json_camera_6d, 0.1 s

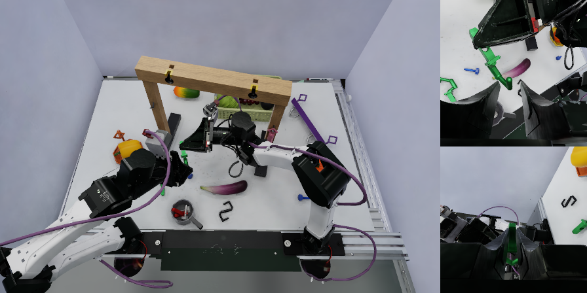R -114 -6 830, -100 -5 -1, -2 32 95, 12. L -106 63 790, 56 -38 73, 82 15 -55, 34. Camera 944, 1 -51 -86
{"right": {"position": [-0.114, -0.006, 0.830], "rotation": [0.047, -0.947, 0.318, -0.024, 0.317, 0.948], "gripper": 0.012}, "left": {"position": [-0.106, 0.063, 0.790], "rotation": [-0.099, -0.913, -0.396, 0.819, 0.151, -0.553], "gripper": 0.034}}

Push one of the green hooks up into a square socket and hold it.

{"right": {"position": [-0.114, -0.006, 0.830], "rotation": [0.047, -0.947, 0.317, -0.024, 0.316, 0.948], "gripper": 0.000}, "left": {"position": [-0.104, 0.061, 0.789], "rotation": [-0.108, -0.911, -0.398, 0.819, 0.145, -0.556], "gripper": 0.034}}
